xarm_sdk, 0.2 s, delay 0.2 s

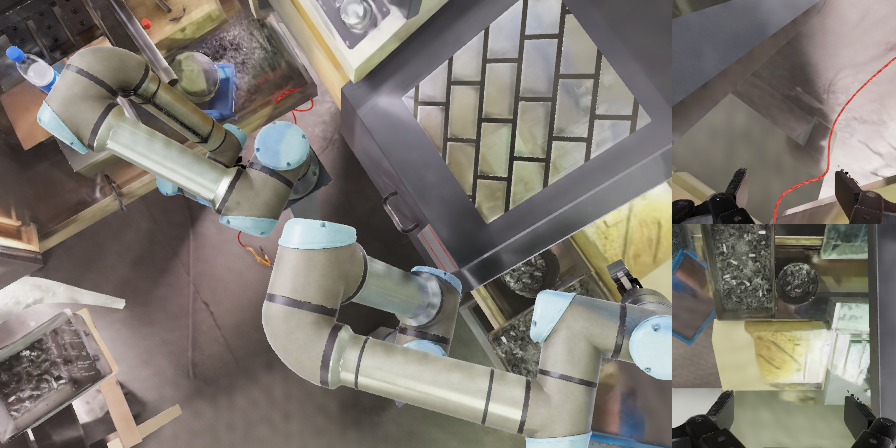R 375 -342 758, 46 1 -89, 1 100 2, 88. L -77 445 66, 68 1 -73, -44 80 -40, 72. Camera -91 -95 1730, 9 14 -99, 85 -53 0
right.set_servo_cartesian([374.5, -341.5, 758.5, 178.7, 27.4, 178.9])
right.set_gripper_position(850)
left.set_servo_cartesian([-77.4, 444.6, 66.0, -151.0, 33.6, -133.9])
left.set_gripper_position(699)

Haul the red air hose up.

left.set_servo_cartesian([-70.1, 451.4, -71.1, -150.0, 35.6, -123.4])
left.set_gripper_position(701)
